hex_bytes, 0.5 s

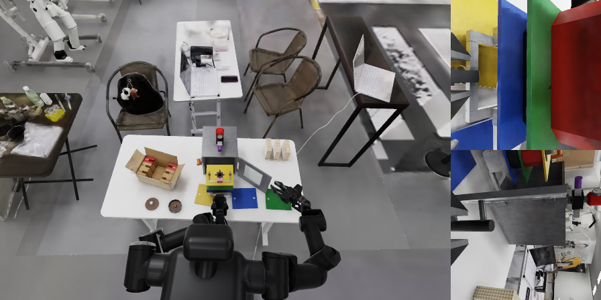R 312 1277 611, -67 21 71, 73 0 69, 26. L -4 1344 552, -1 53 85, 100 0 1, 34. Camera 1380, 2 83 56, 100 -2 0

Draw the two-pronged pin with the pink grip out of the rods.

8E05146A86627A1878BC28067DD60F7C887889FAD2
